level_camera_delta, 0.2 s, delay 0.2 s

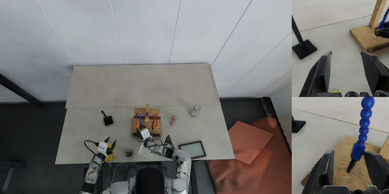R -32 1037 273, -47 30 83, 87 0 49, 37. L -199 972 182, 37 35 86, 92 -1 -39, 37. Camera 1104, 1 90 44, 100 -1 0

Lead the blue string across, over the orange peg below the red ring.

R503495510501503502501 L500500500500500500501
